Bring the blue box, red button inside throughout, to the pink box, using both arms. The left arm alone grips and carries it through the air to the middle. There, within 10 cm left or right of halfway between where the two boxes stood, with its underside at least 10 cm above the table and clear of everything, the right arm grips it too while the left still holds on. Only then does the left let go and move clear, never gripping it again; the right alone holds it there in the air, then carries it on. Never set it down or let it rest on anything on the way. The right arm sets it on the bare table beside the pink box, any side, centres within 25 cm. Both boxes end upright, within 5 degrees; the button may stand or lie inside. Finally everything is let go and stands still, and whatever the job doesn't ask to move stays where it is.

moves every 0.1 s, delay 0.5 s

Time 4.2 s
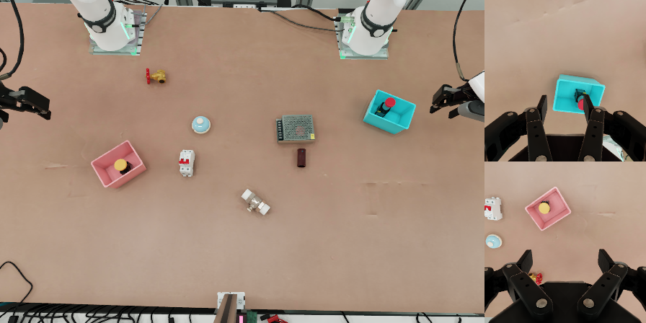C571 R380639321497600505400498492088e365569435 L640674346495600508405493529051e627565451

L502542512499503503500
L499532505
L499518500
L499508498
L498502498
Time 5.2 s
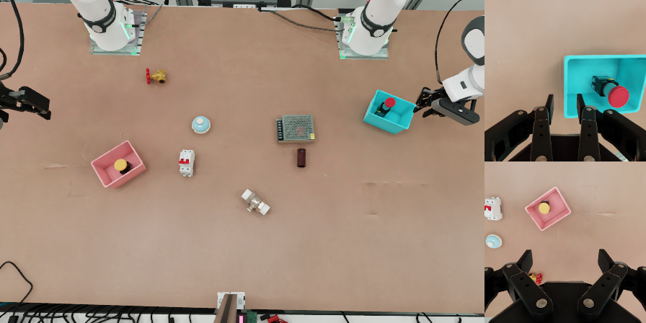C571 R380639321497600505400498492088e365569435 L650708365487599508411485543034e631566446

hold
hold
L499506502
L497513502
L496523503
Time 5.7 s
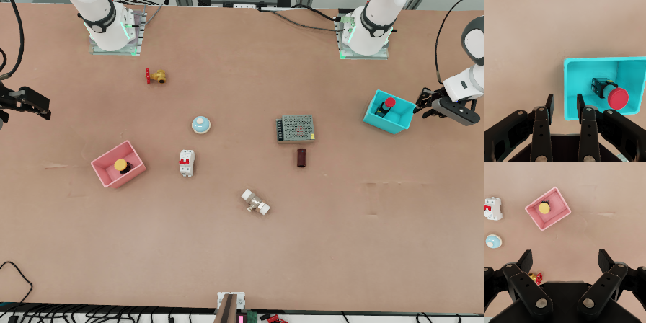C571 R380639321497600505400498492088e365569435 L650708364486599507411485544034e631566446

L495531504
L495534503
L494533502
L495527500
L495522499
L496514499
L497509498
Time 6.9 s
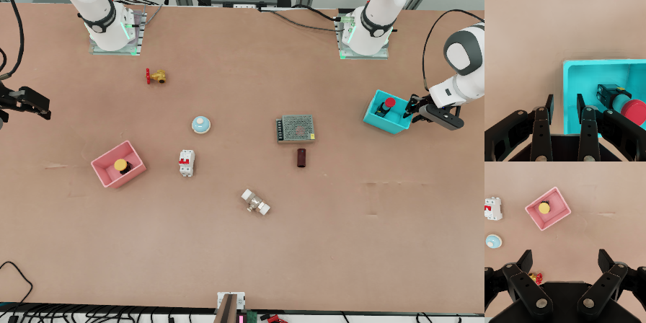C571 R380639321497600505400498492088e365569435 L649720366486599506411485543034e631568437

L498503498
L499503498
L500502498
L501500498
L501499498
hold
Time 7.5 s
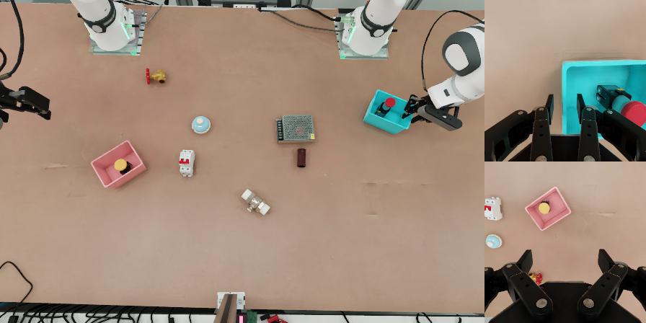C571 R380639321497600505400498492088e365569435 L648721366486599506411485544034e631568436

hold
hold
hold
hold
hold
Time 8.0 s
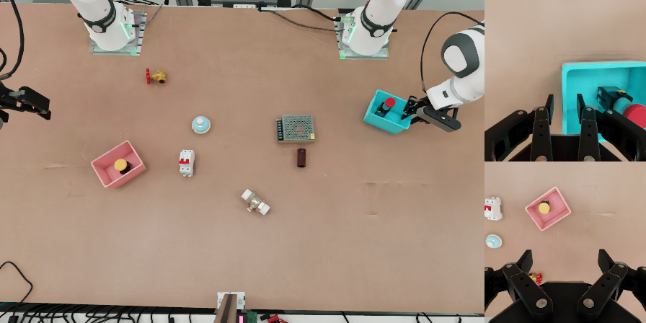C571 R380639321497600505400498492088e365569435 L648722365486599507412485544034e631568435

hold
L500500502500499500466
L500500502500499500466
L500500502500499500468
L500500502500499500483
L500500502500499500494
L500500502500499500494
L500500502500500500494
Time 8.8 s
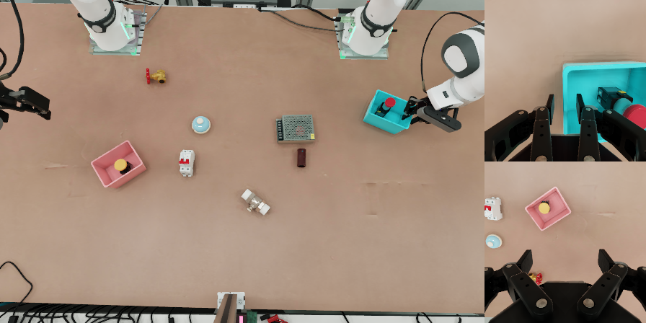C571 R380639321497600505400498492088e365569435 L648722365486599506412485544025e631568435

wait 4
L500492502
L500484502
L500465502
L501447501
L502429499
L504418498
L505425499
L506437500498500498494
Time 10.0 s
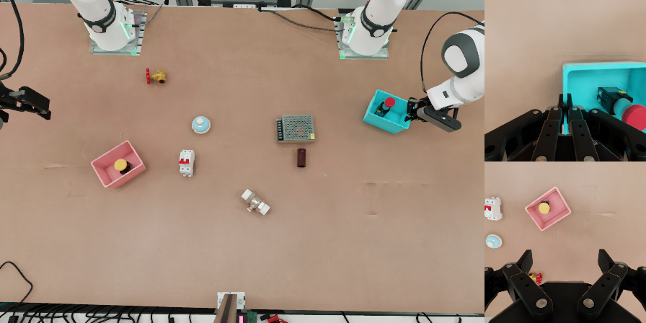C571 R380639321497600505400498492088e365569435 L647721365486599507411484543006e631568437

L507459501498500497494
L508477501499500497494
L508489500500501497494
L508494501501501497494
L508494501501501497494
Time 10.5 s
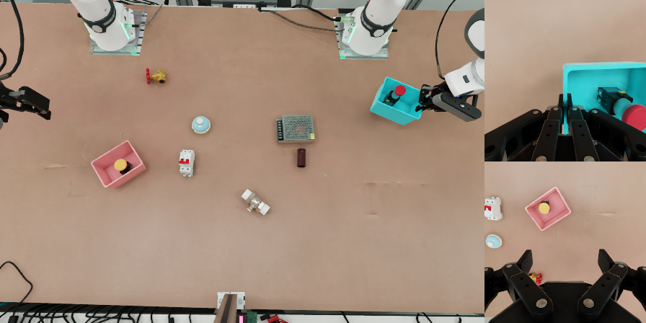C571 R380639321497600505400498492088e365569435 L646701365484598507412482543006e630565452

L508494500501501497494
L506494499
L504494498
L502495498
L500496499
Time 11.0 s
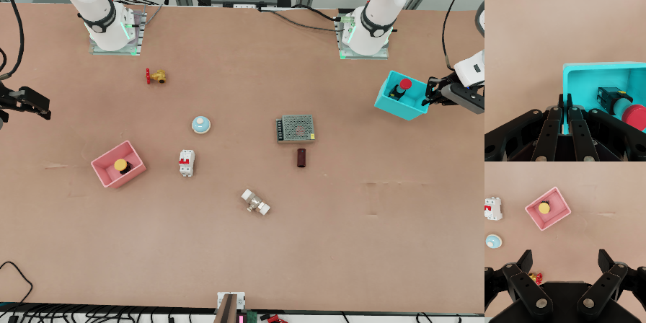C571 R380639321497600505400498492088e365569435 L646694365484599506411483543006e629565459

L499498500
hold
hold
hold
hold
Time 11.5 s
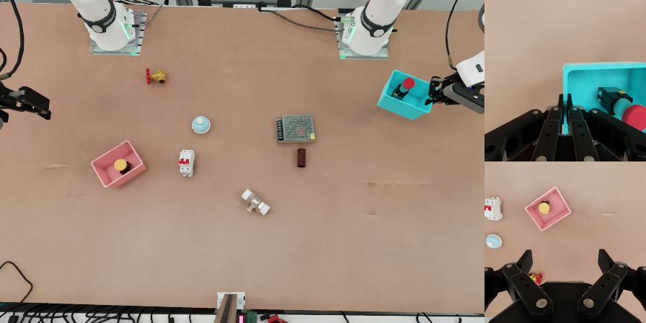C571 R380639321497600505400498492088e365569435 L648693365486599507411485544006e629565459

R509501503 L492498499
R518503506499500500500 L483496498499499500494
R537506512497501499495 L466493495499497500494
R553509518495502498495 L452490494499496501494
R568511525492503497489 L435489492499494501494
R576511533490504496493 L422488490499493502494
R579511537488505496486 L415489490499492503494
R578511539487505495492 L413491489500491503494
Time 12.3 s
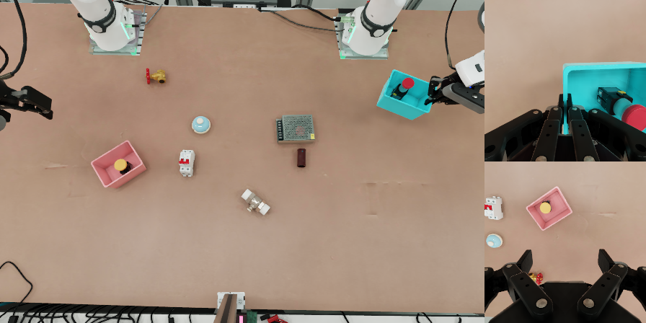C571 R382639321497600505400498492088e366569436 L646692364487599507411486543006e628565460

R576511539486505494484 L414493488500490504494
R574512538486506494492 L415494486500489504494
R573512537486506494484 L415496484500488504494
R572512535486506494491 L415500482500488504494
R571512533485506495484 L413504479500488504494
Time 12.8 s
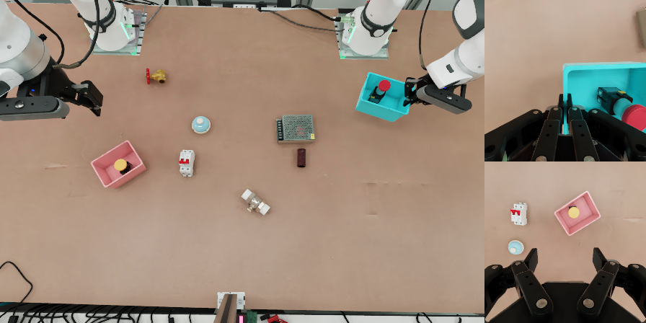C571 R409644327500600495400500493072e369567442 L623687361489599505407488536006e625565463

R569512531484506496491 L412508477500488504494
R569511529485505497484 L410511476501489504494
R570511528485505497492 L409512476502489505494
R572514524487504496487 L408512475502490505494
R575519520488504496494 L408512475502491505494
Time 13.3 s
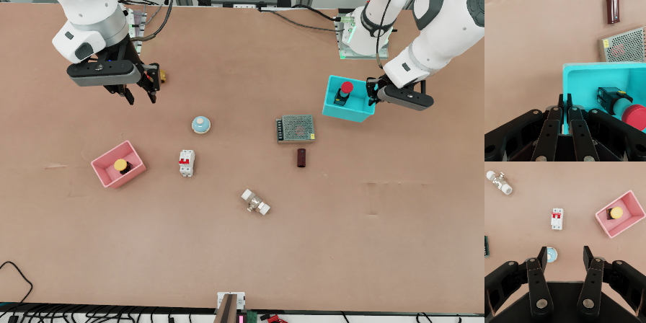C571 R442649339507597478400507498052e371565452 L594683359489599502403489523006e622565462

R575530511491503496491 L410512475502492504494
R575538503493503496500 L413512476502493503494
R563542491497502496500 L423513477502496502494
R551544482499501497500 L432513479502498502494
R535536478 L448514482
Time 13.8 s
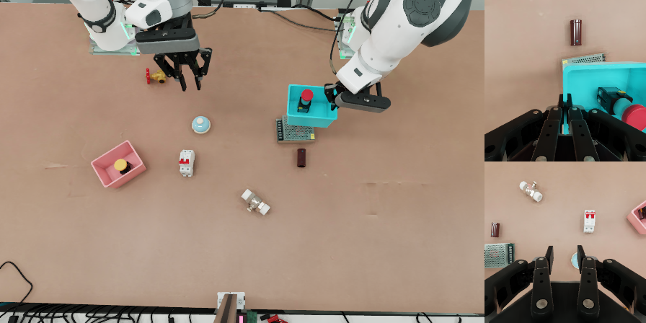C571 R469653352510591460401511501033e375566453 L565682354488599499401488509006e618565452

R523526478 L461514486
R514512484 L475513490
R509501490 L484512493
R507495494498501498500 L489511495
R505493496498501498500 L491511497
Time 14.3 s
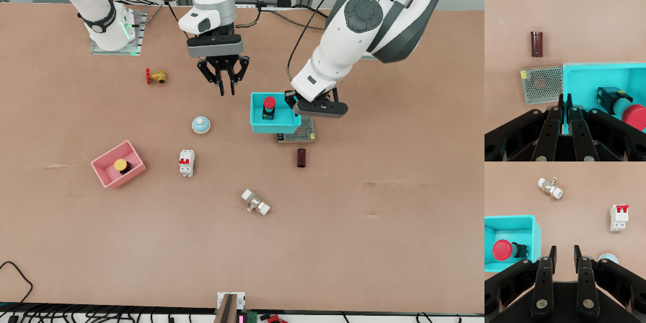C571 R490668355511588453401513502027e383571439 L538682349487599498401487503006e612568439

R504494497 L492510497
R503496497 L494509497
R501497498 L496505497
L499502497
L500499499
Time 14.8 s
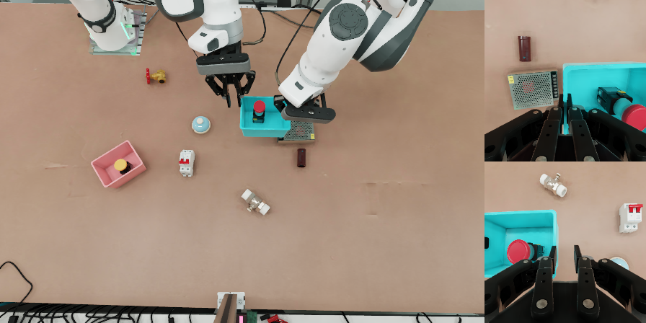C571 R494674351511588454401514502027e387575431 L532683346486599499401486502006e610570433

L501497500
L501497501
L502498501
L502498501
L502498501
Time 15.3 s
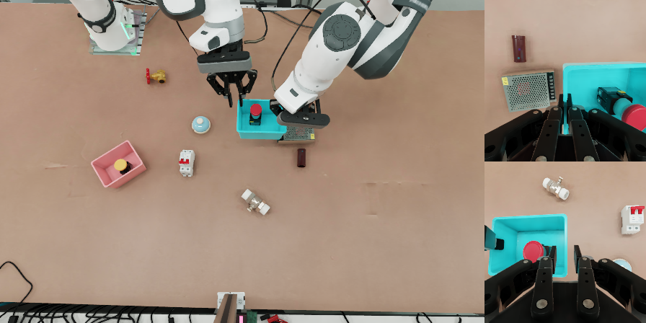C571 R495672350512587453401515502027e387575431 L530686346486599501401486502006e609572430

L502498501
L502498501
L502498501
R500507497 L502498502
R501513495 L502499502
R502522490 L502500502
R504531488 L502501502
R506534488 L502502502
R508533488 L502501501
R509526489
R509519490
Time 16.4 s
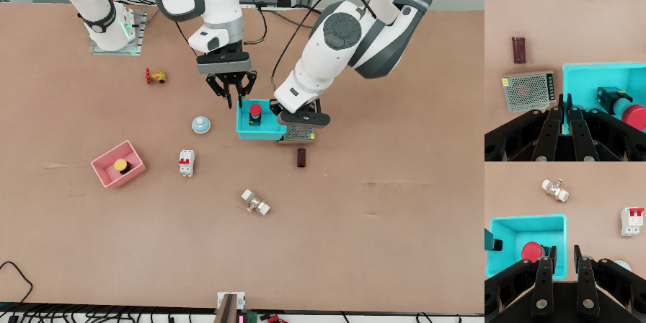C571 R495673349512587452401515502027e387575430 L530685345485599501401485502006e609572430

R508512493
R507507496
R506504498500500500473
R505503498500500500473
R505503498500500500475
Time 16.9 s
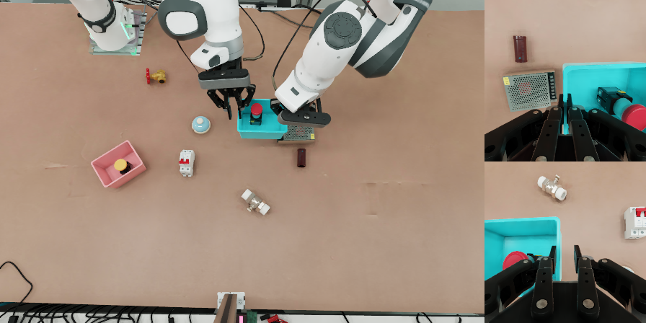C571 R494683345512587452401515502027e389578425 L531685346486599501401486502006e609572431

R500505498501501501492
R499505498501501501494
R498504498501501501494
R497503498500501501494
R496503499
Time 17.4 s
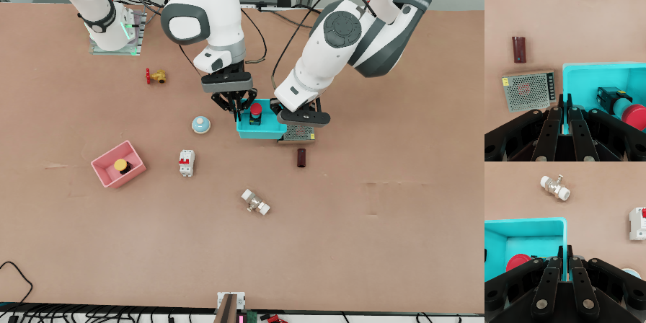C571 R497684344513587452401516502007e391580423 L530685346485599500401485502006e609571431

R496502499
R496502499
R496502499
R496501499
R497501499
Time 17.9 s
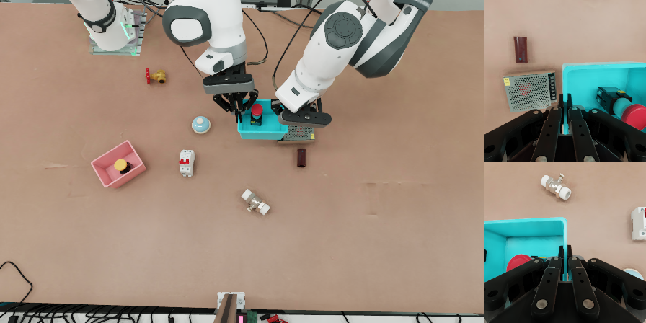C571 R497684344513587453401516502006e391580423 L531686345486599500401486502006e609571431

R497501499
R497500499
R498500500
hold
hold
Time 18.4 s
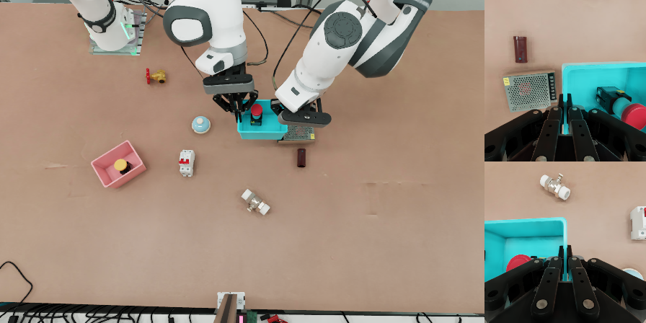C571 R497685344512587453401515502006e391580423 L531686346486599500401486502006e609571431

L501501501500500500524
L501501501500500500524
L501501501500500500524
R504497503 L500501501500500500513
R508495505 L499501502
R509494505500498498494 L498502502
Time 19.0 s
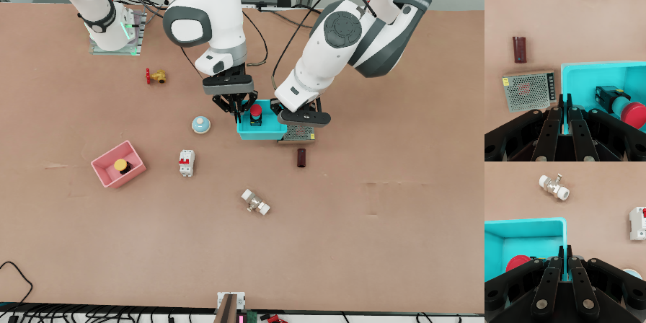C571 R497685344512587452401515502006e391581422 L530685345485599500401485502006e609571431

R508494505500498498494 L499502502
R506495503 L499502502
R503495501 L500502501
R500496500 L500502501
R499497499
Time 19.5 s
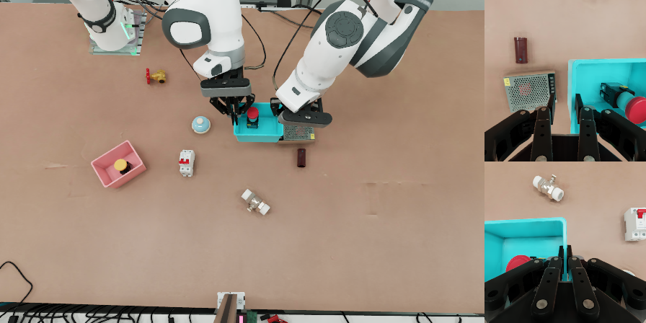C571 R495686343510587452401513504006e391581422 L531685345485599500401485502030e609571431

R499498499
hold
L500493500
L501485499
L504470499
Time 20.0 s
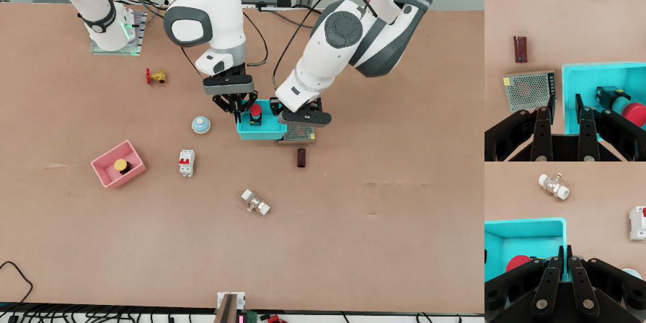C571 R497685344512587453401515502006e392581422 L531685346486599500401486502030e609571431

L508456500
L523444499500500501524
L538438497500500501524
L557443496500500501539
L569451496501500501526
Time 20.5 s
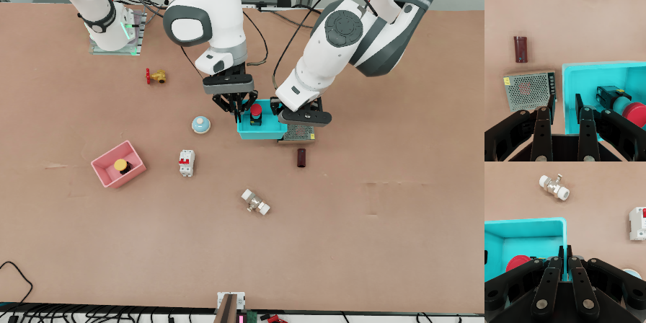C571 R497685344512587452401515502006e391580423 L531684346486599500401486502030e610571432

L570462498501500501527
L566471500501500501515
L552479502500501501518
L541483503500501501507
L524490503500501501506
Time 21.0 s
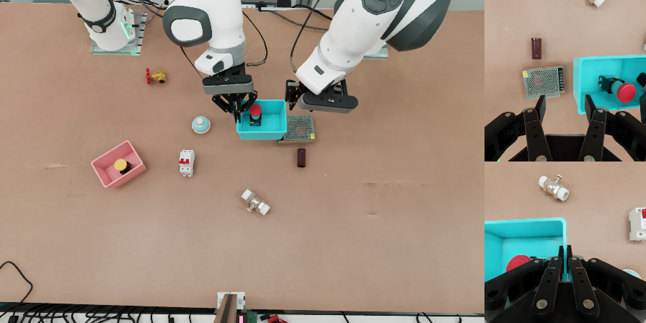C571 R496685344512587452401515502006e391580423 L542666345486599499401486502061e614567442

L512495503
L504498502
hold
hold
hold
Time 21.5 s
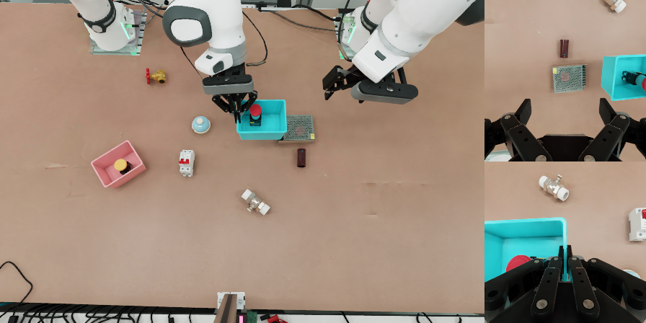C571 R496685344512587452401514502006e391580423 L564655344486599499401486502088e619565452

hold
hold
hold
hold
hold
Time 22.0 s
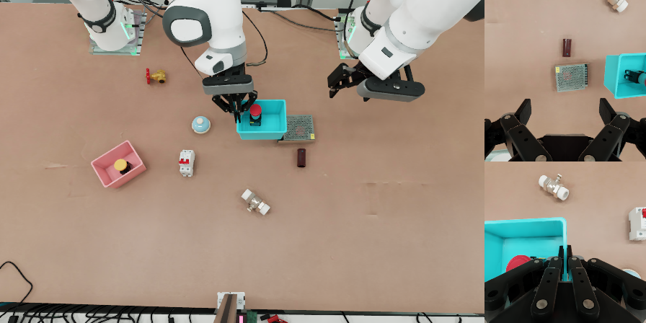C571 R496685344512587453401515502006e391580423 L565654345485599499401485502088e619565454

hold
hold
hold
hold
hold
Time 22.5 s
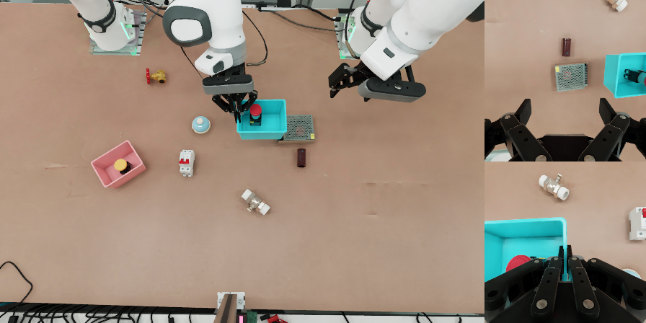C571 R496685344512587453401514502006e391580422 L566654345485599500401485503088e619565454

R492500494
R485500489
R471500478
R459499469
R447498461
R438497455
R433497453
R432497453
R433497454
R435497455
R437497455
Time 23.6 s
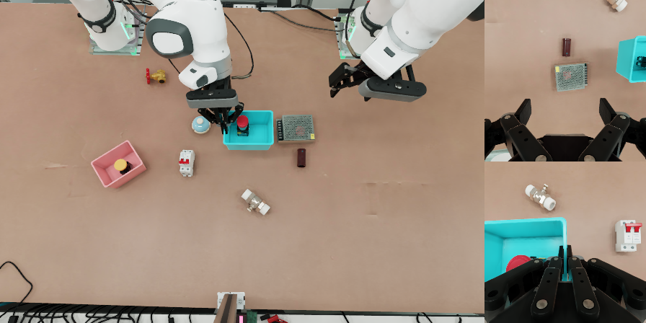C571 R484686333511588454401513503006e387580421 L566654345485599500401485503088e619565454

R437497455
R438499454
R439501453
R443514453
R448527453
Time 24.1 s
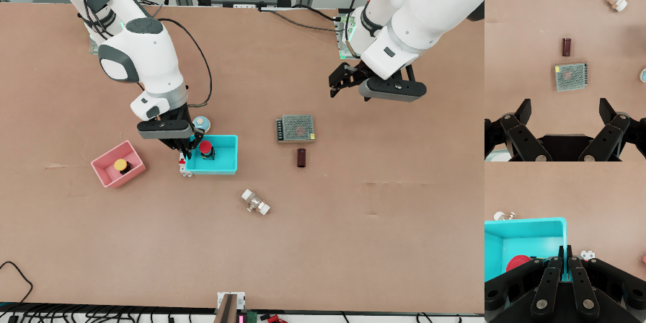C571 R458686313511588454401513503006e377578419 L566654345485599500401485503088e619565454

R461547458
R473562463499499497494
R489566471499499497494
R499564478
R507553483
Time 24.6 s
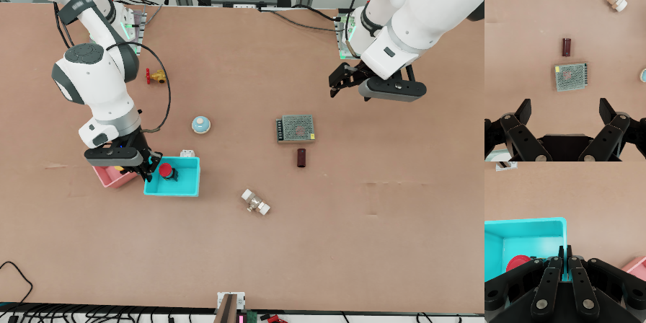C571 R432686297509588453401512503006e369579415 L566654345485599500401485503088e619565454

R510543487497499500494
R511531489497500500494
R509525490497500501494
R507519490497500501494
R506516490497500501494
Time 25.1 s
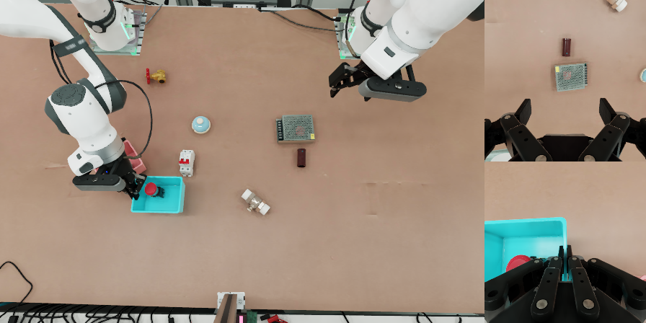C571 R419707288512589455401515503006e366588404 L566654345485599500401485503088e619565454

R506514491497500500494
R506513491497500500494
R506510492497500500494
R506508492497500500494
R506508494
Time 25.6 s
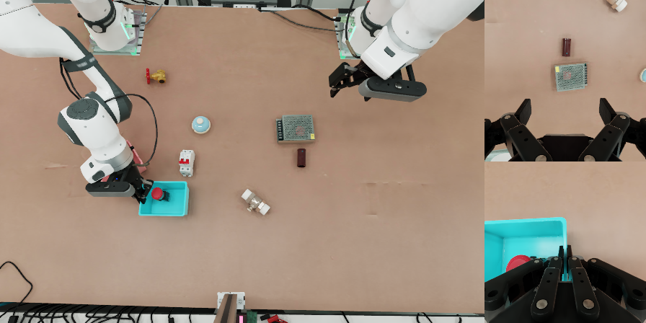C571 R420718288512589455401515503006e368594399 L566654345485599500401485503088e619565454

R506508494
R506508494
R506508494
R505508495
R504508497
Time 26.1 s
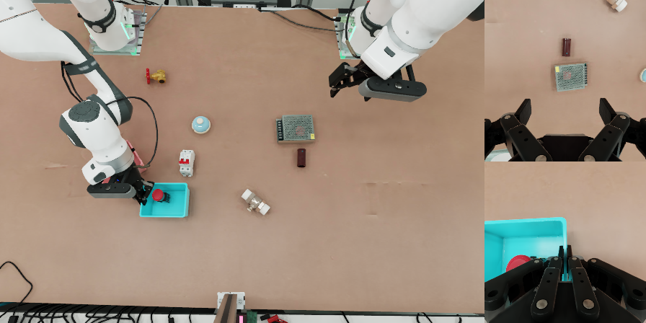C571 R420719287512588455401515503006e369596398 L566654345485599500401485503088e619565454

R502507499
R501507501
R500507502
R499507503
R499507503
R499507503
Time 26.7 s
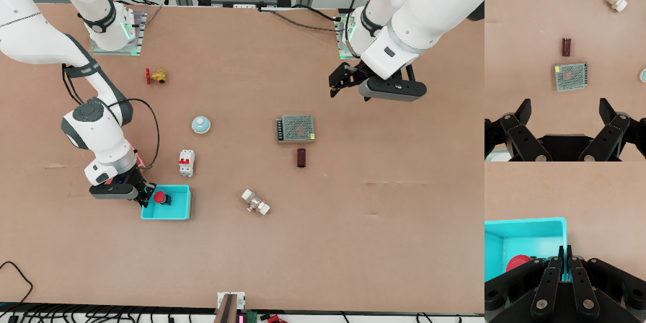C571 R422719285512587452401515502006e370597397 L566654345485599500401485503088e619565454

R499507503
R499507503
R499507503
R499507503
R499507503501500500524
R499507503501500500524
R499507503501500500524
R499503501500500500511
R500495498
R500490497
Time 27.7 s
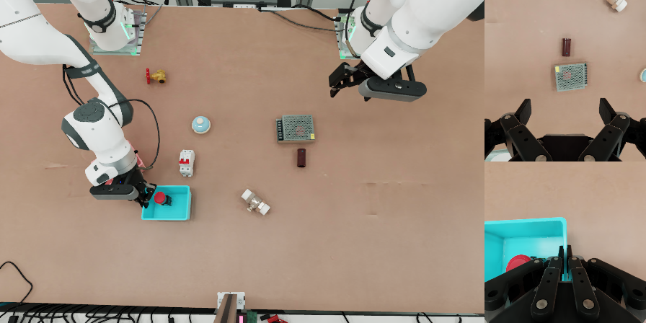C571 R422719285512587452401515502006e371598397 L566654345485599500401485503088e619565454

R500490499
R499492501
R498494503
R497496503
R497498504
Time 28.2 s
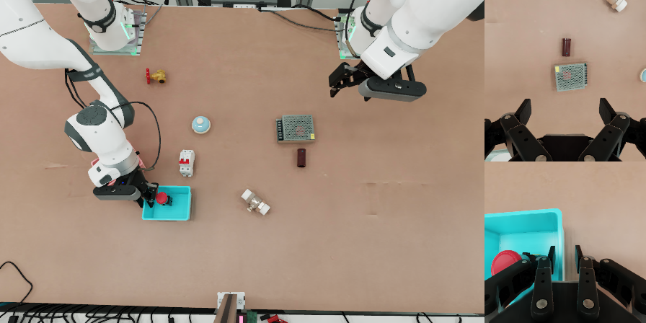C571 R422724286513588453401515502030e371599395 L566654345485599500401485503088e619565454

R497500505
R498502506
R497496509
R497490510
R496477514
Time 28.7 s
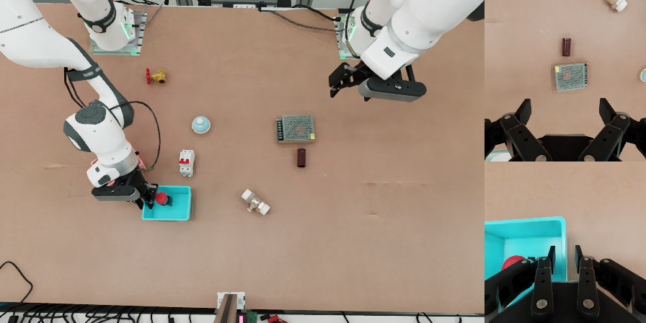C571 R422721284513587452401516502030e371599396 L566654345485599500401485503088e619565454

R495468518
R492454521501501500519
R489444522502501500519
R487441516502501500540
R486442510502500500529
